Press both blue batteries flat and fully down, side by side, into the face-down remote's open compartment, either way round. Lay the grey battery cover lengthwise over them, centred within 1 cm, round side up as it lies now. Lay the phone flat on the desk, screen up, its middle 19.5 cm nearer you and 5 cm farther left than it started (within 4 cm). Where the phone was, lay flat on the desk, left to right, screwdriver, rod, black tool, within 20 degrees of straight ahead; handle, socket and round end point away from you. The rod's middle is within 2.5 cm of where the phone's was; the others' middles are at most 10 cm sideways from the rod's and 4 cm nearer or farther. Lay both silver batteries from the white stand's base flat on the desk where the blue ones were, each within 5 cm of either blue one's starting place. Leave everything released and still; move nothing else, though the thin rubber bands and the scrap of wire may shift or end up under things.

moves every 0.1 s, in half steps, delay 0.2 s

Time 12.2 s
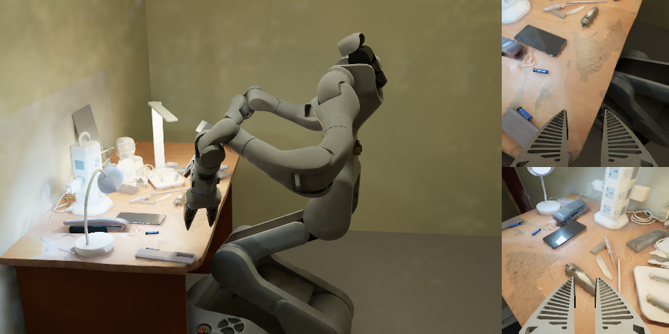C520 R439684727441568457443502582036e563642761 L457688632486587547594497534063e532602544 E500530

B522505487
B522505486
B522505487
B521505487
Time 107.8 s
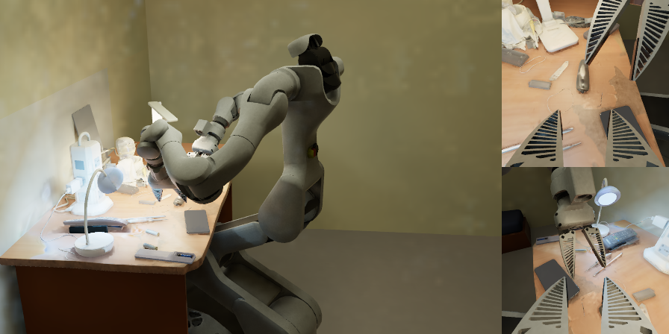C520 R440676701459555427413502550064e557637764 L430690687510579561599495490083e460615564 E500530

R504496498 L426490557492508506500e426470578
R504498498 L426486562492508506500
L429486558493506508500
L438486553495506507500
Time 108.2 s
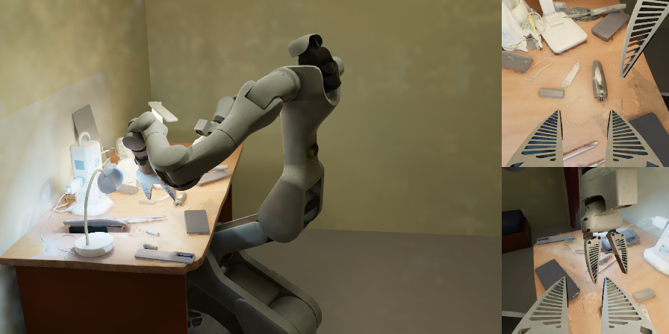C520 R440676701460555427413502549064e557637764 L419692696513584553599495484083e445611579 E500530

L458490540496506502500e465466553
L466492534496506502500e471464543
L463490529
L473490526499502503500
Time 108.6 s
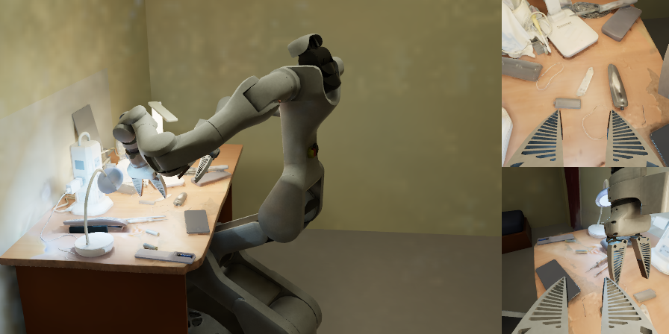C520 R440675700460555427413502549064e557637764 L410693704513587548598496480083e436607592 E500530

L483498518496504502500
L485500515e485474524
L485498515e487472518
L480492513499500503500
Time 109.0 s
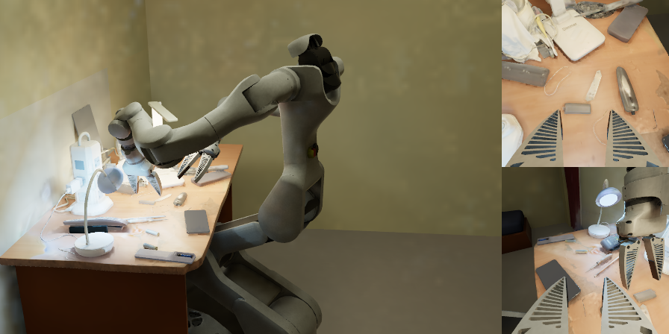C520 R440675700460555427413502549064e557637764 L406694708514588545597496477083e433603599 E500530

L483494511
L489498513498502501500
L490500507
L496498505
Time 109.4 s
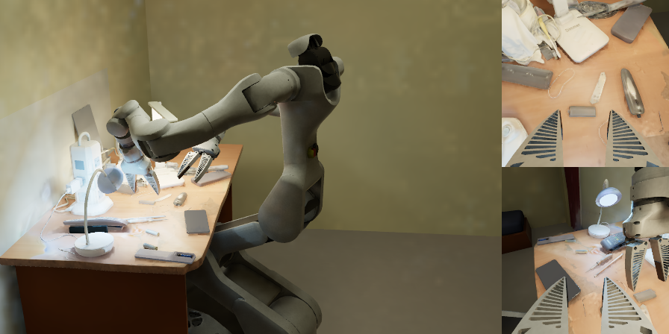C520 R440675700460555427413502549064e557637764 L403693710513588545597497477083e431600602 E500530

Le496488502
Le496488500
L494494501
L496498502
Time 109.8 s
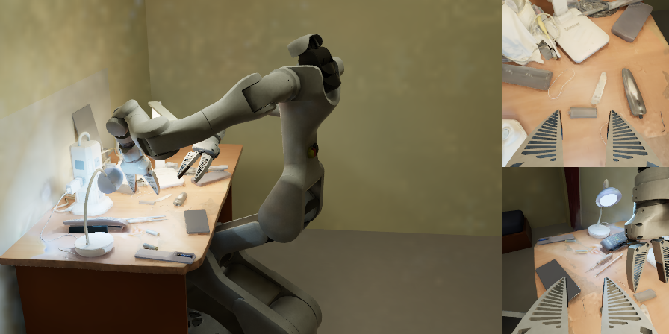C520 R440675700460555427413502549064e557637764 L403693711513589544597497477083e431598604 E500530

hold
hold
hold
hold
hold
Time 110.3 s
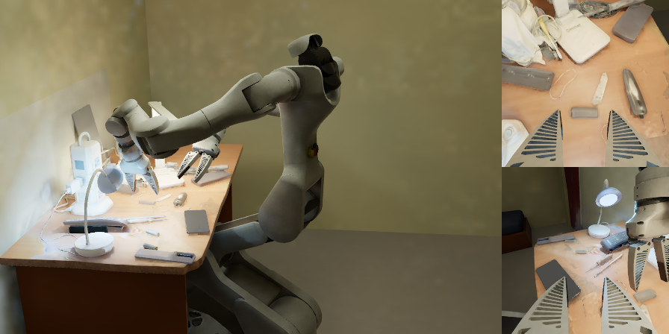C520 R440675700460555427413502549064e557637764 L402693711513589544597497477083e431598604 E500530

hold
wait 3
L502516504
L502528508
L505532509
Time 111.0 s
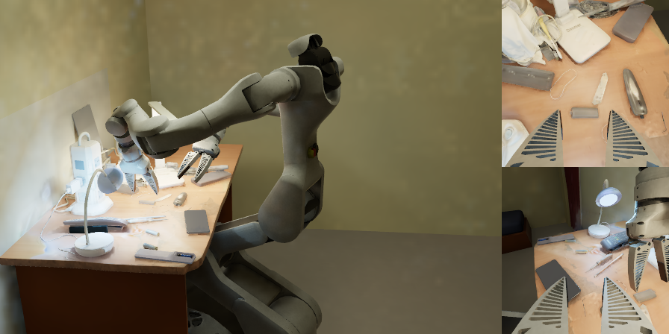C520 R440675700460555427413502549064e557637764 L402693711513589544597498477083e431598604 E500530

L505528509
L504524507
L502520504
L499516503
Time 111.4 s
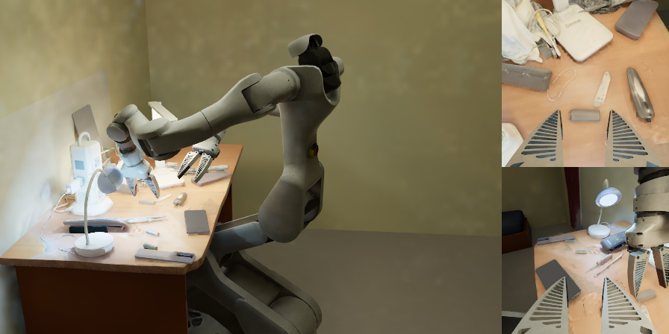C520 R440675700460555427413502549064e557637764 L403698713513588545597497477083e431600606 E500530

L499516503e498496508
L500516504e498496508
L497504506
L500504504
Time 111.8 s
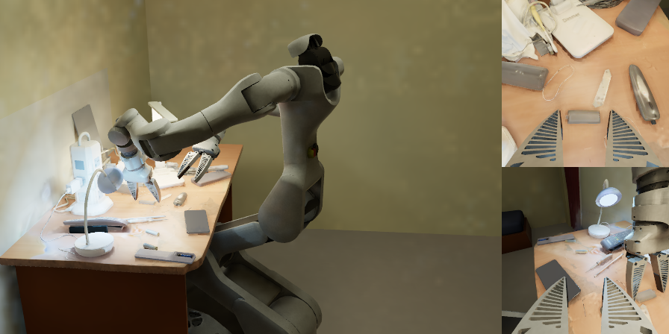C520 R440675700460555427413502549064e557637764 L403702713513589544597497477083e431601607 E500530

L502506504
L503504501500500500495
L503504501500500500495
L503502501500500500492
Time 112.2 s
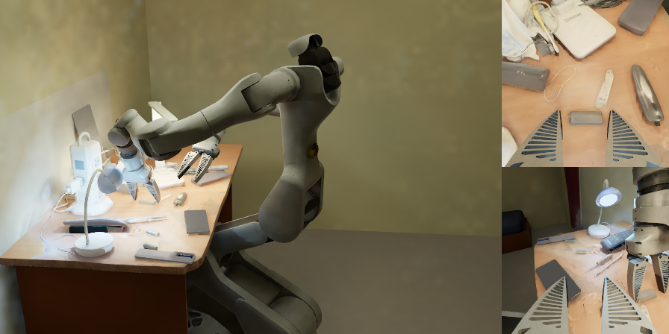C520 R440675700460555427413502549064e557637764 L402702714513589544597498477082e431601608 E500530

L503502501499500498492
L503502501499500498492
L503500501500500500492
L500500500500500500492
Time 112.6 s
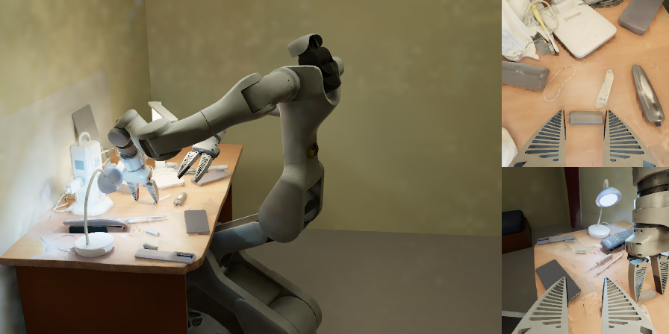C520 R440675700460555427413502549064e557637764 L403703714513589544597497477068e431601608 E500530

L499500498500500500492
L499500498500500500492
L500500500500500500492
L500500500500500500492
